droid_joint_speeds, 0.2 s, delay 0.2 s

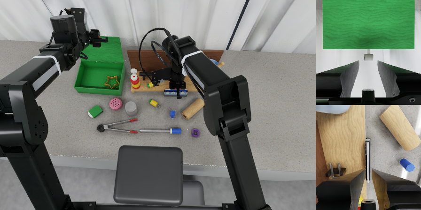R joints 21 147 124 -64 -1 -68, 464 -74 87, 0 0 -100, -100 1 0, 13. L joints 1 128 93 0 5 4, 616 251 222, 82 -7 -57, 8 100 0, 36. Camera 90 -10 814, 37 2 -93, 0 -100 -2

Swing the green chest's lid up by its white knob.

[0.00, 0.00, 0.00, 0.00, 0.00, 0.00, 0.84, 0.04, -0.10, -0.18, 0.01, 0.24, 0.11, 0.58]
